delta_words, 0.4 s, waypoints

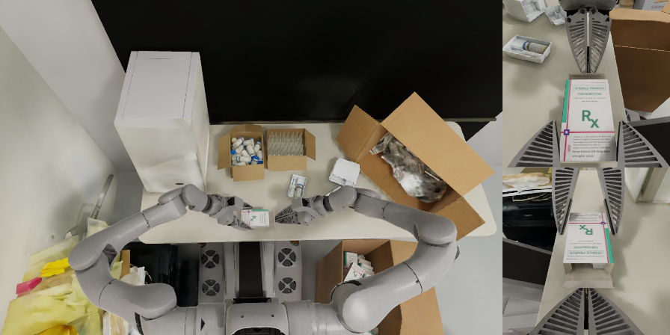R 125 1293 399, -70 71 -2, -3 0 100, 1. L 12 1273 398, 64 77 2, 2 1 -100, 81. Camera 1335, 1 90 44, 100 -1 0

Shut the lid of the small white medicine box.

R left 9 up 19 away 1 tipaway 0 close 1 L right 1 up 2 near 1 tipaway 0 close 3
